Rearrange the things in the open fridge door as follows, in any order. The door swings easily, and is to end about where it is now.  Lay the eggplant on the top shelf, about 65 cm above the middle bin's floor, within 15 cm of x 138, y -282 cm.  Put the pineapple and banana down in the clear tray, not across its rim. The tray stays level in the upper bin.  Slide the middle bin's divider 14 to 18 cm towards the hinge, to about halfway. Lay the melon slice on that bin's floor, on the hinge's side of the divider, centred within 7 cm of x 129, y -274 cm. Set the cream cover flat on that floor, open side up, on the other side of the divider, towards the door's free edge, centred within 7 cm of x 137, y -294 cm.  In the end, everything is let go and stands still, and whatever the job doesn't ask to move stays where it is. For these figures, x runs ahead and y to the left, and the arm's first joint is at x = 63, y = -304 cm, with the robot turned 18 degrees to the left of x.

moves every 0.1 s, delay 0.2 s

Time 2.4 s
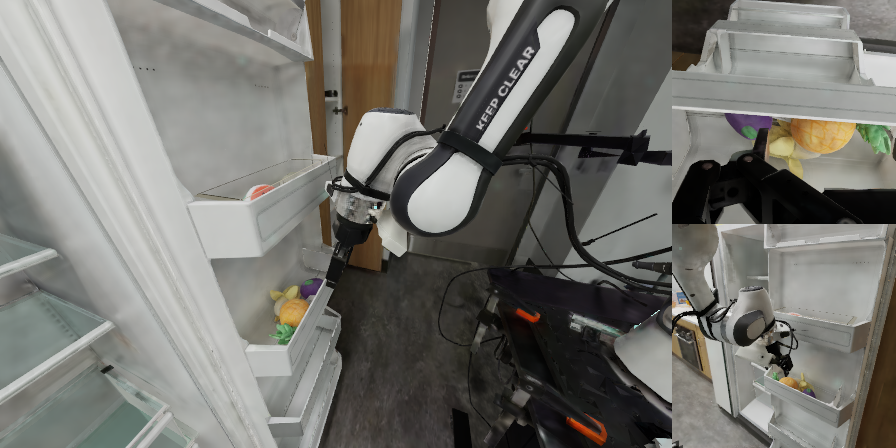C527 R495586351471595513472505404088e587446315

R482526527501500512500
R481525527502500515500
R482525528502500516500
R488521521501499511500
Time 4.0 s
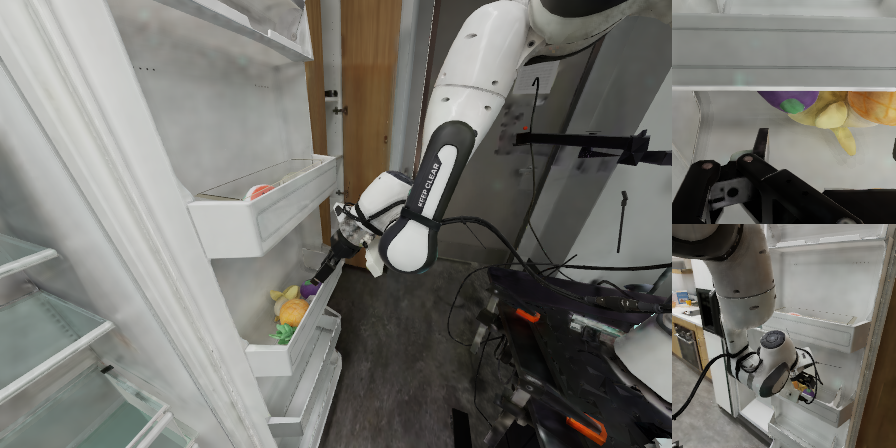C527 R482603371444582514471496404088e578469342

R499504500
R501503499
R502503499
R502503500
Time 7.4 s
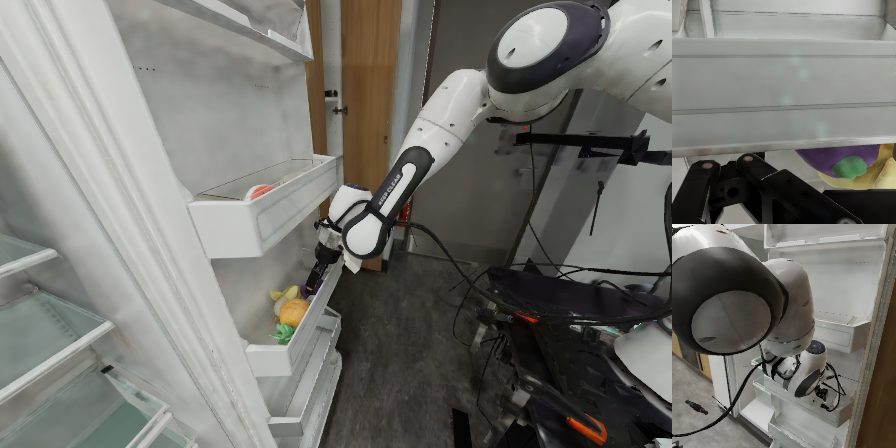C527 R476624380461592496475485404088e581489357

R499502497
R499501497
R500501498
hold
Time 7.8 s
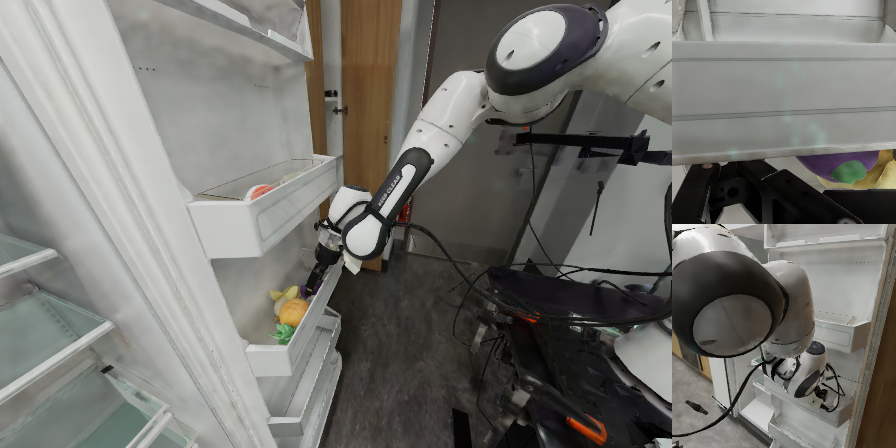C527 R476624379461592495475484404088e581490357

hold
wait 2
R500500500500500500460
R500500500500500500460
R500500500500500500460
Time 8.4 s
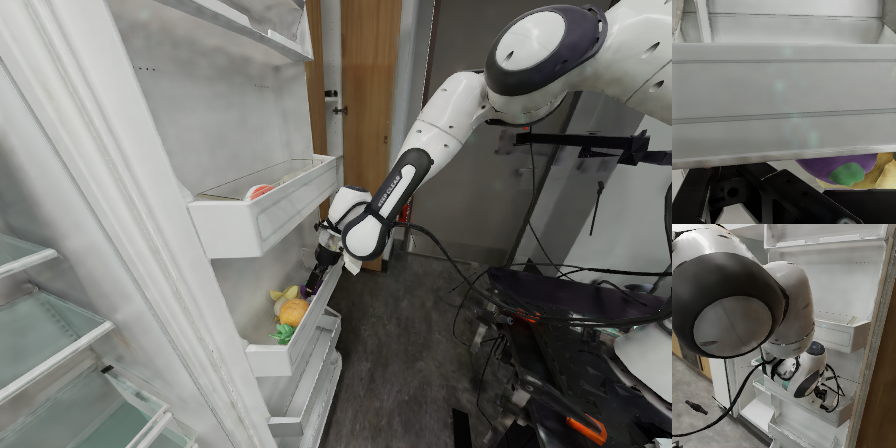C527 R476624379461592495475484404081e581490357

R500500500500500500460
R500500500500500500460
R501501500500500499460
R501501500500500499460
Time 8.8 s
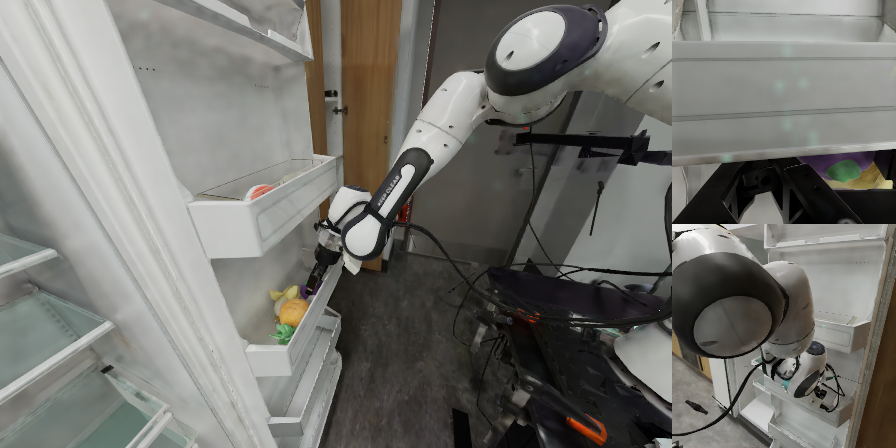C527 R476624379461592495475484405057e581490357

R501501500500500499460
hold
hold
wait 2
R500494503502502502490
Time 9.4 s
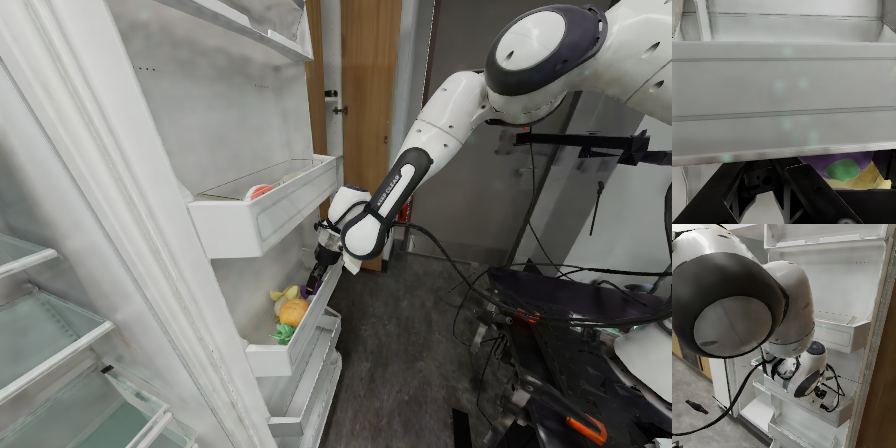C527 R476624379461592495475484405056e581490357

R500487507503503505490
R498479511505505508490
R497473514507507510490
R497466515507509512490
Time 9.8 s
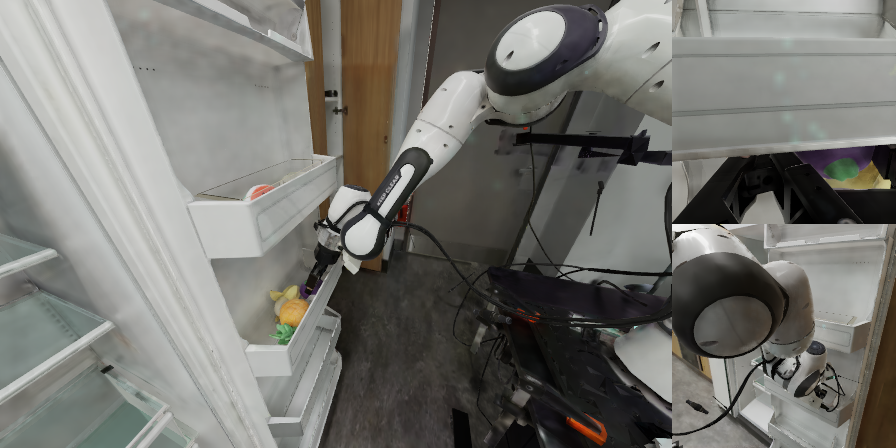C527 R474623380458591496474485405056e581489357

R496461515507511514490
R498458512506512515490
R502458508505512516490
R508461503504511513490
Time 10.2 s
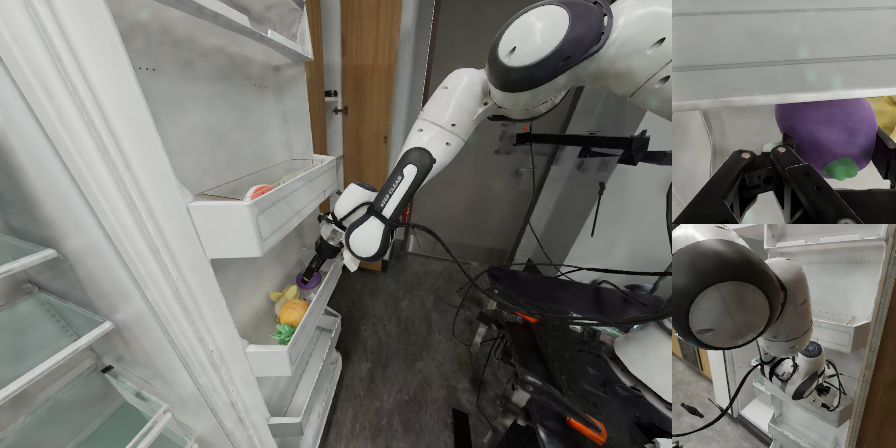C527 R471614386445583508467487406055e580487356

R513465500503510511490
R513473498501507507490
R511480497501504504490
R509485498500503503490
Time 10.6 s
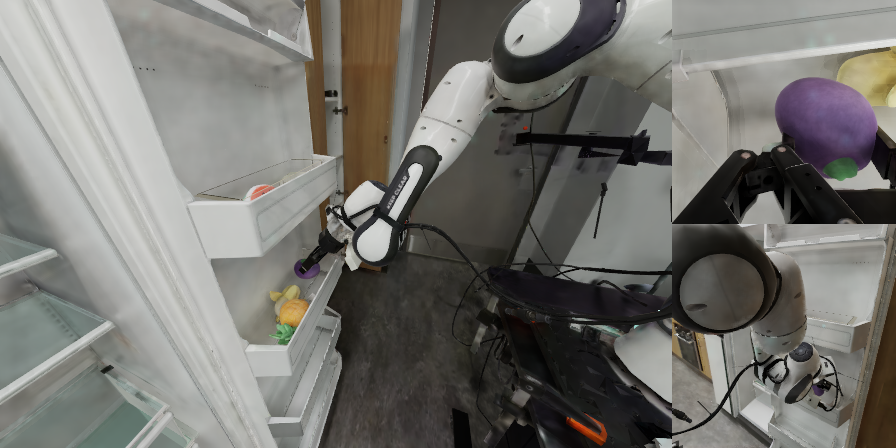C527 R472607387438577514462486409055e580484355

R507487499500503502490
R506488498500503502490
R506489498500502502490
R505490498
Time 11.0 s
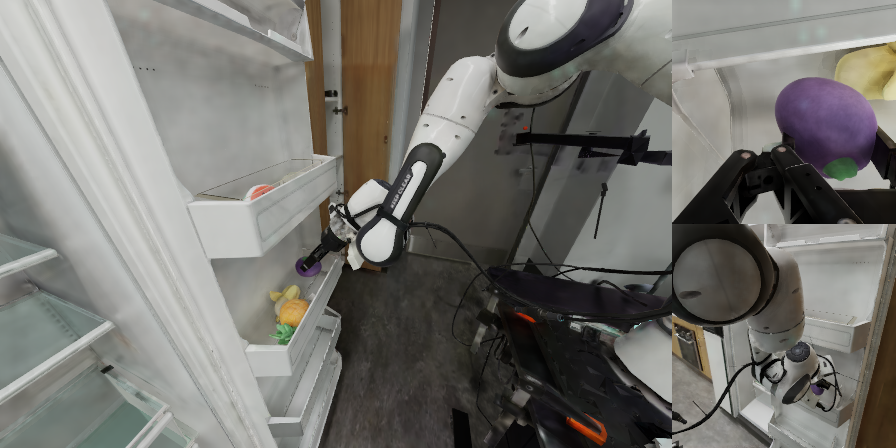C527 R473606387438577515461486409055e581482354

R503493498
R501496498
hold
hold
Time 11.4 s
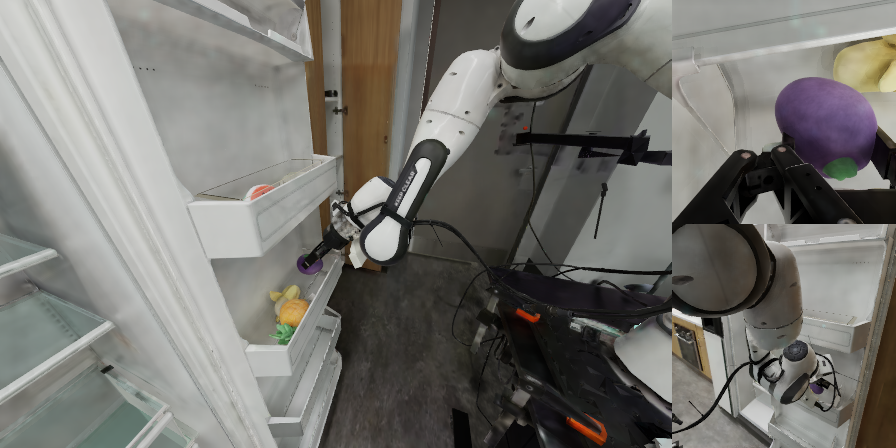C527 R474604387437576516460486410055e581480353

R499502500
R499502501
R499501501
R498501500
R498501500
R498501501
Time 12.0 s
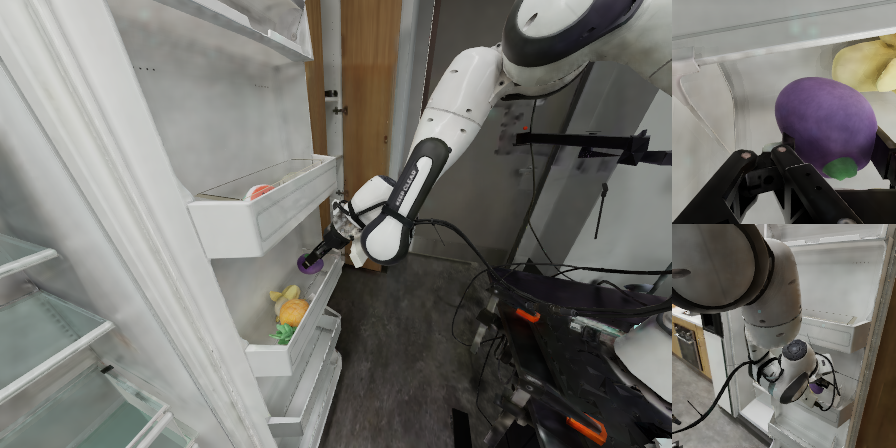C527 R474603386437576516460486409055e581479353

R498501501
R499501501
R499501502
R511483498502502500490
R523465495503503499490
R536448491504504494490
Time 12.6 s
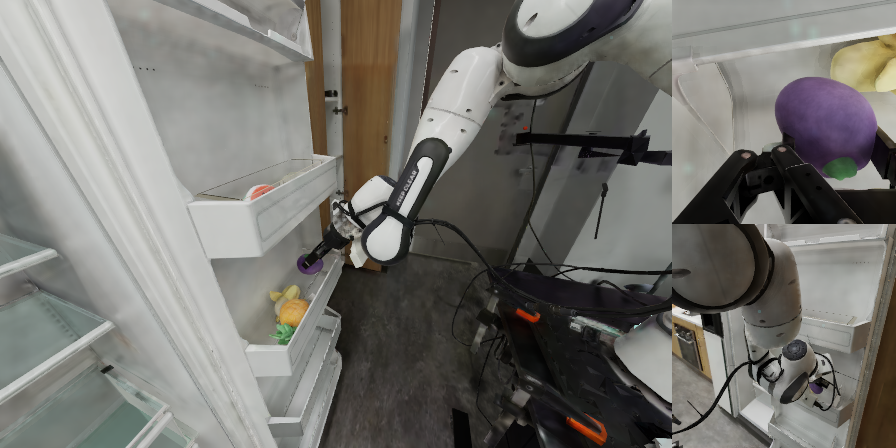C527 R474602387436575517460486409055e582476351

R547436487505504487490
R552432484504504480490
R554433480502503474490
R550436479500502472490
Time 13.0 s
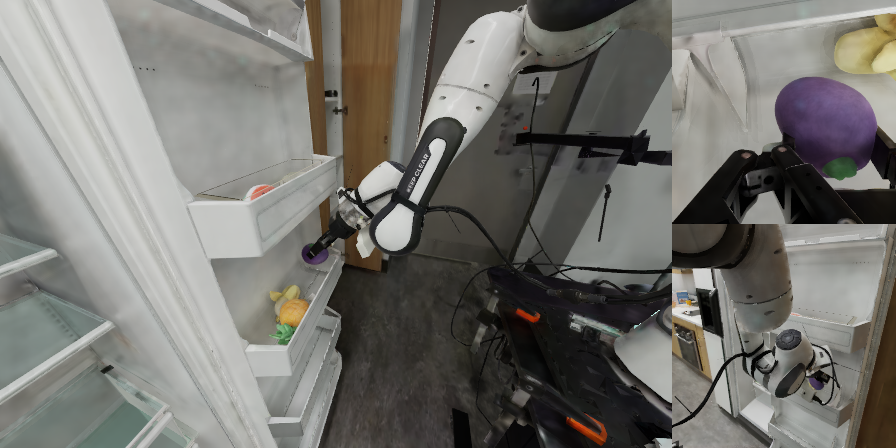C527 R483588386444580522457495410055e585462340

R546440479498502473490
R547439476498501477490
R548439474498501481490
R548436471500500489490
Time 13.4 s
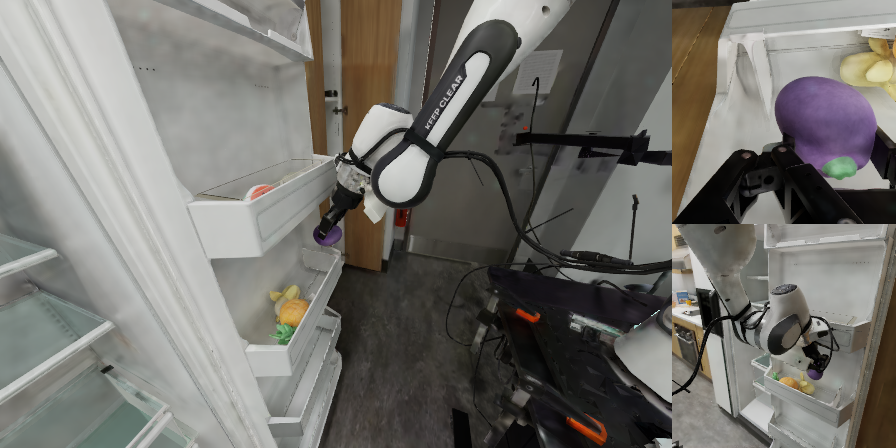C527 R492572383464590523457506410055e593446324

R547434470502500495490
R535430472503499501490
R523428475504499506490
R511425478504498509490
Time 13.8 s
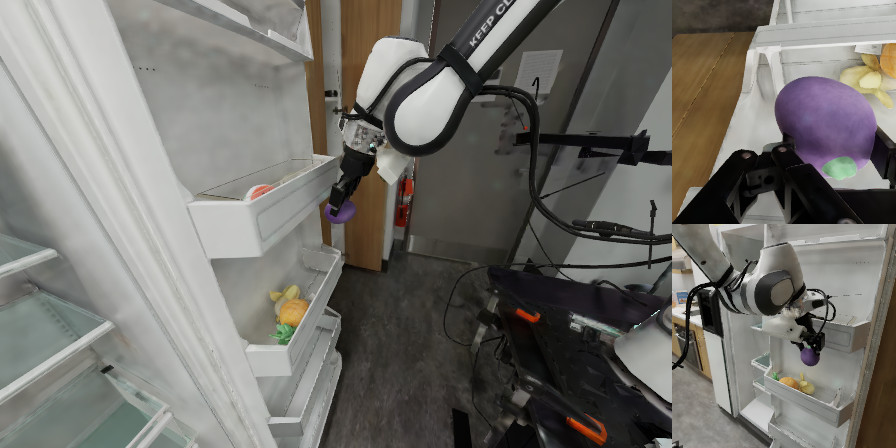C527 R501549378468591527456511411055e608435310

R504426480503498511490
R499426481503497511490
R497427482503495511490
R494428483503495511490
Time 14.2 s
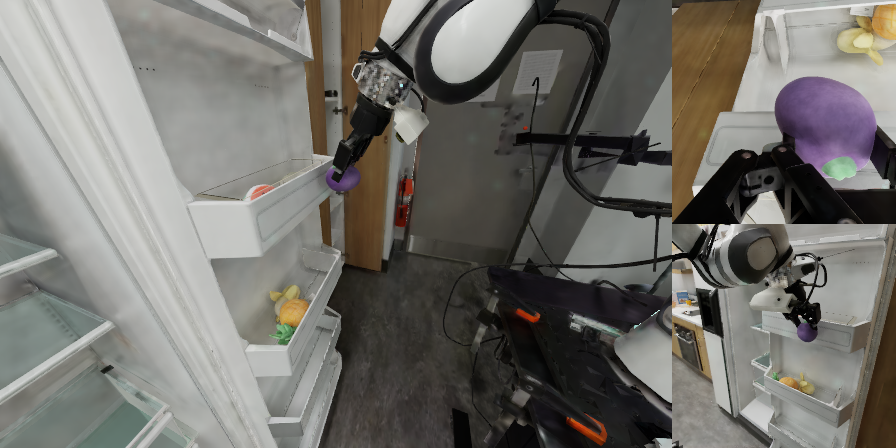C527 R500525376456584532454510412055e621431300

R491428484502494511490
R488428485503494511490
R484427487503493511490
R483427487503493511490
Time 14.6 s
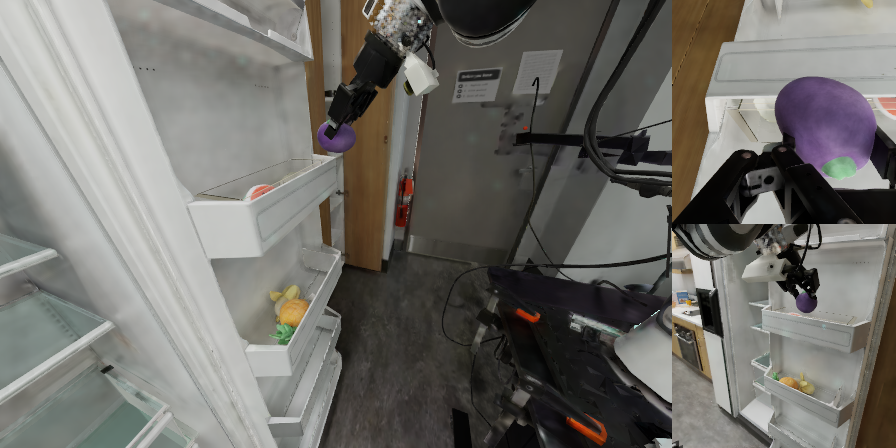C527 R497505374446577534455507411055e629431295

R482427487504493512490
R481427487504494512490
R479427487504494512490
R476429488505494513490
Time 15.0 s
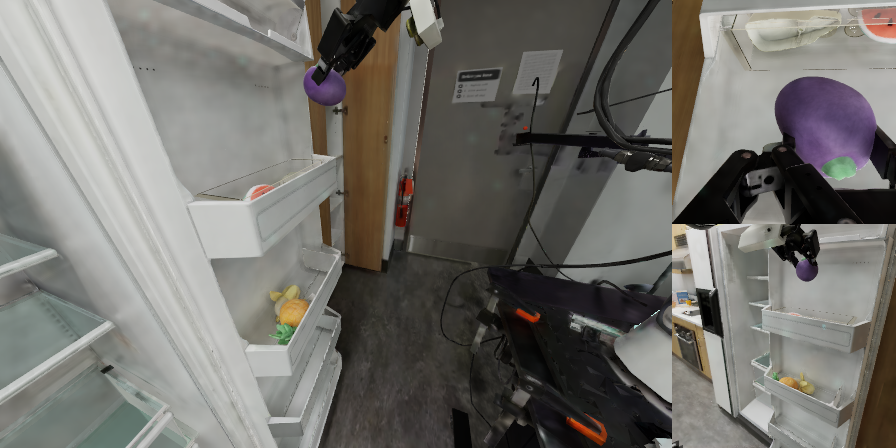C527 R492481372434566536456505410054e635431293

R473431490505493513490
R468447493505494511490
R463461496505494509490
R457478499504495507490
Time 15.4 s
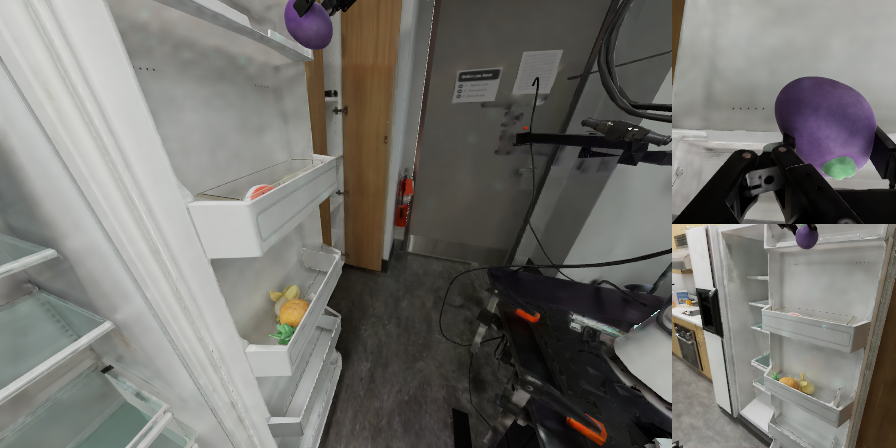C527 R486460369424554536458502409054e636431293

R453489502503495506490
R451498505503495505490
R451501506503496504490
R454504507504496504490
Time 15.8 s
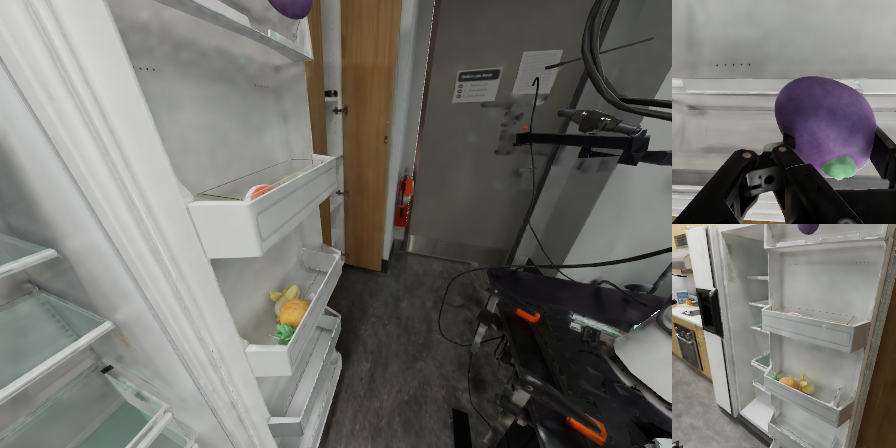C527 R477453369420547536460501408054e631431296

R457505507503497504490
R462506506503497503490
R466506506503497503490
R470505505503498502490
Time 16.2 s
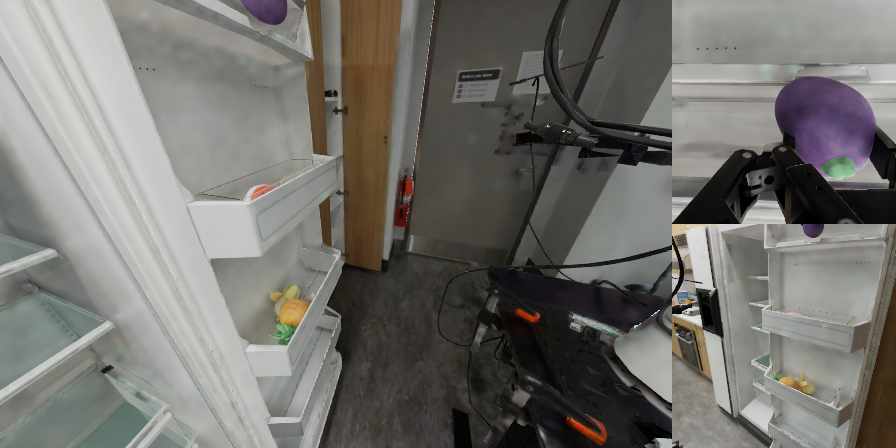C527 R467454372417543536461501408054e622431300

R473505504504498502490
R476505504504498502490
R478506503503498502490
R482505501503498501490
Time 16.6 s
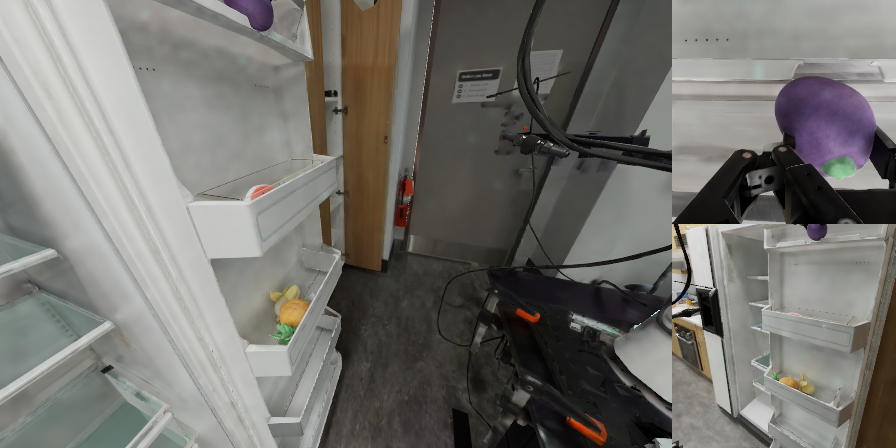C527 R461456374416539537460501408054e615432302

R484505501503498500490
R485505501503498500490
R486505501503498500490
R486505501503499501490
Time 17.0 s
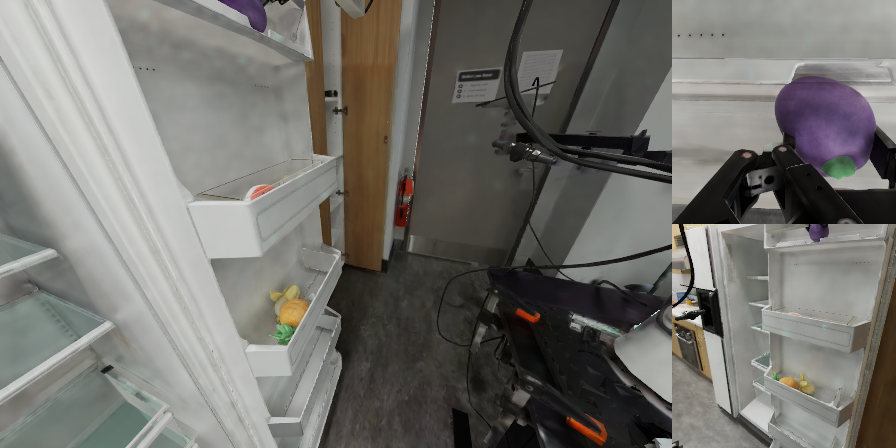C527 R458456375415538537460502408054e612433303

R486505501
R486506501
R488505500
R490504500
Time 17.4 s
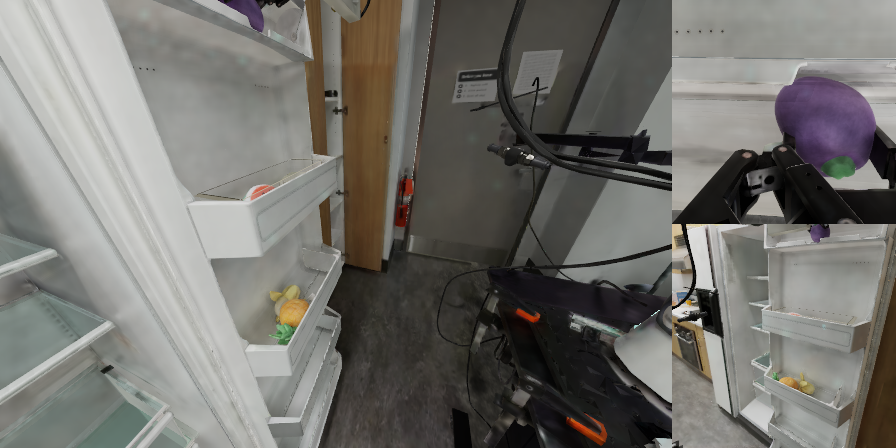C527 R457457376415536538460502408054e611433304

R491503499
R492504498
R492504498
R492504498
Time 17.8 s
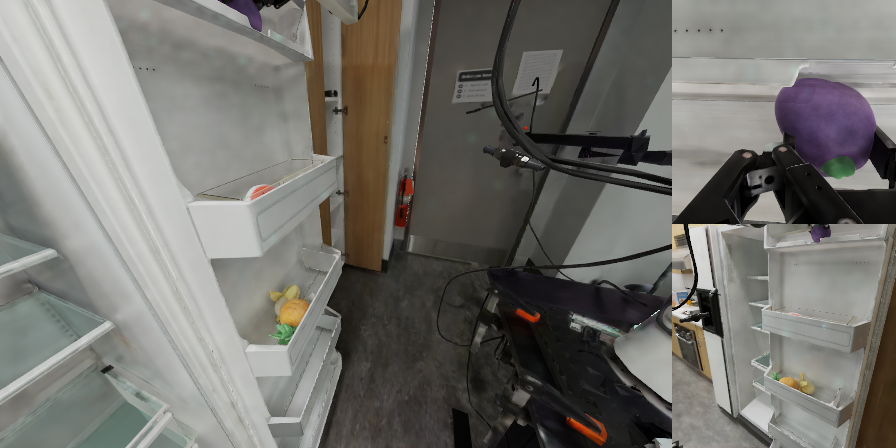C527 R456457376415536538460502408054e610434304

R493504498
R495503499
R497502499
R499502500
hold
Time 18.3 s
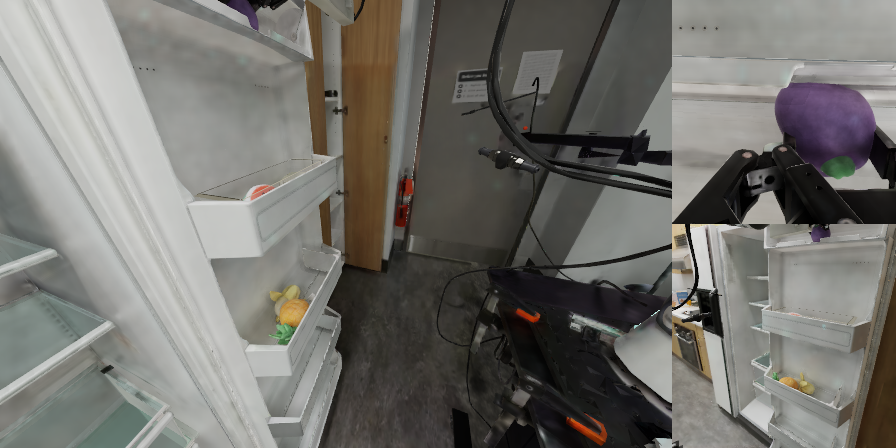C527 R454458376415536538461504408054e608434305

hold
hold
R501500499500500500529
R501501499500500500529
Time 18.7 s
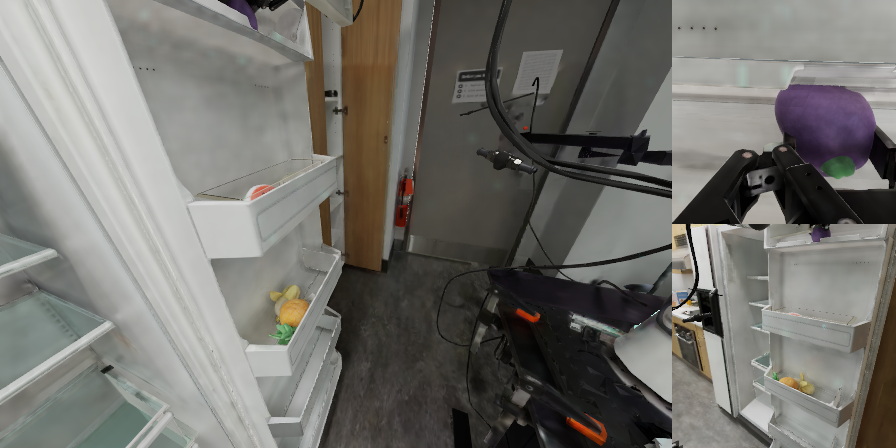C527 R454458376415536537461504408054e608434305

R501501499500500500529
R501500499500500500521
R501500499500500500512
hold
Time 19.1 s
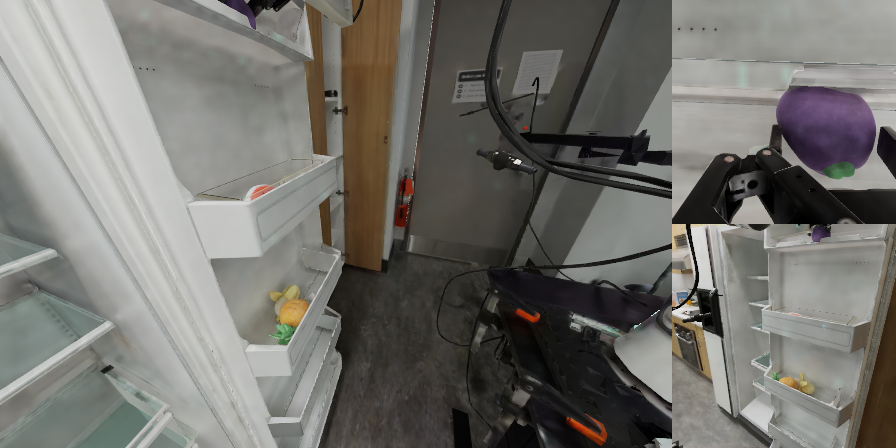C527 R454458376415536537461504408081e608434305

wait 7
R511500498497499496500
R521499497495498492500
R535500492492496488500
R546500487490495485500
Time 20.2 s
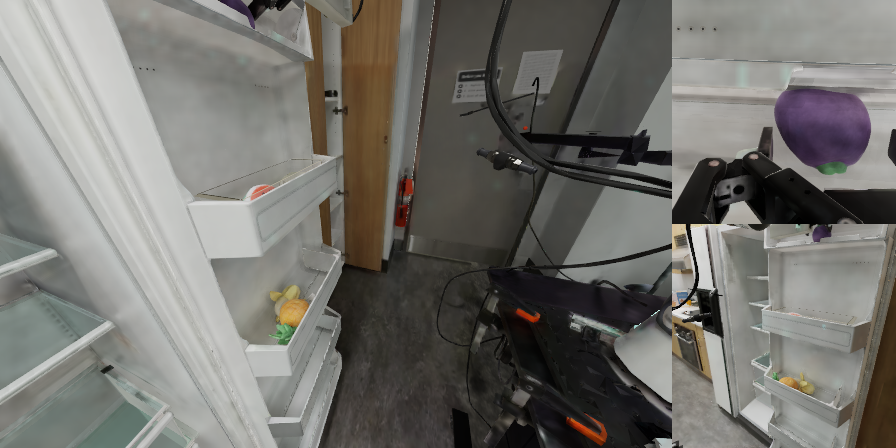C527 R456458376416540536462503408083e611433304

R552504482490494485500
R555509479490495485500
R545511482492496489500
R539522483493497489500
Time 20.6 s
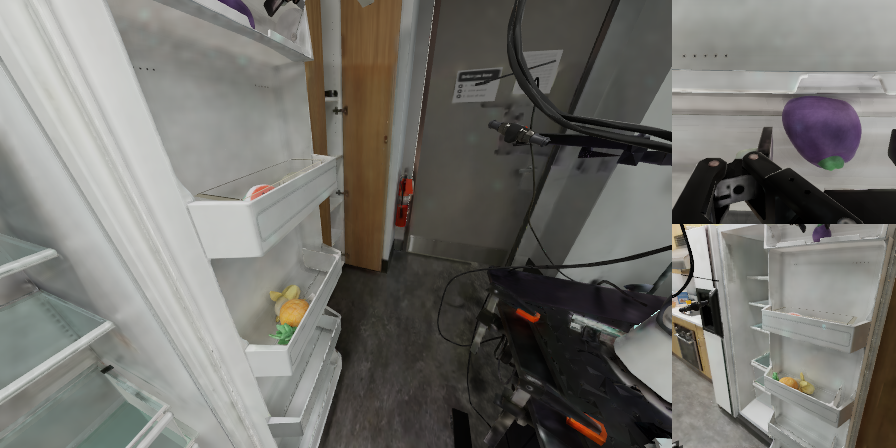C527 R466458373420552529466500406083e619432301

R534532484493497489500
R527530488495498491500
R516535492495498491500
R508540494495498491500
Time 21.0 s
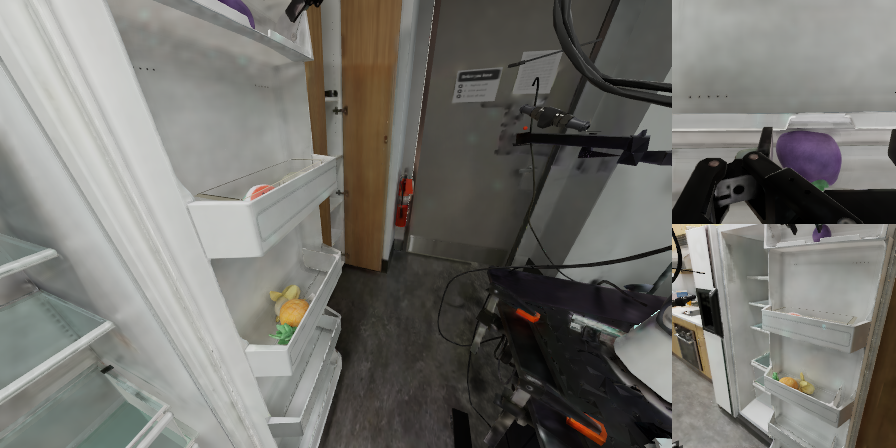C527 R475464368425561524468497405083e626431299

R503537496496498492500
R495539499495498492500
R488541500495497492500
R484541500495497493500
